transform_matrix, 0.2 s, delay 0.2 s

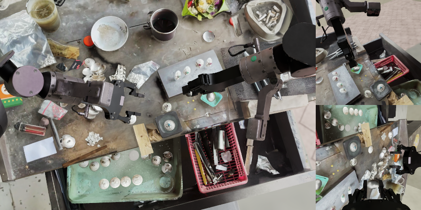R 399 -96 258, 9 78 -62, 9 62 78, 23. L 404 36 249, -25 -78 -58, -89 42 -17, 36. Camera 179 44 1116, 23 -6 -97, -26 -96 0
right matrix: -0.992 0.094 0.089 0.399 0.128 0.616 0.777 -0.096 0.019 0.782 -0.623 0.258; gripper: 0.023
left matrix: -0.377 -0.891 -0.253 0.404 -0.472 0.420 -0.775 0.036 0.797 -0.173 -0.579 0.249; gripper: 0.036

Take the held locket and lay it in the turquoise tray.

right matrix: -0.990 0.121 0.066 0.399 0.137 0.811 0.569 -0.116 0.015 0.573 -0.820 0.244; gripper: 0.000
left matrix: -0.538 -0.807 -0.243 0.403 -0.574 0.562 -0.596 0.039 0.617 -0.181 -0.766 0.236
